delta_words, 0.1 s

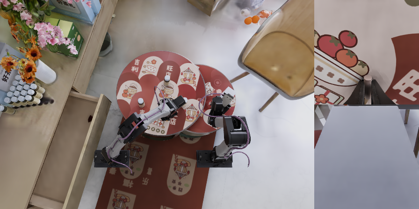R 421 1235 348, 53 54 66, 78 0 -62, 55. L 59 1248 246, 0 100 0, 92 1 39, 7. Camera 1262, 0 97 25, 100 0 0

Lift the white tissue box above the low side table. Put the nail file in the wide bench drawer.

R up 20 tipaway 0 close 40 L left 3 up 20 near 1 tipaway 0 close 7
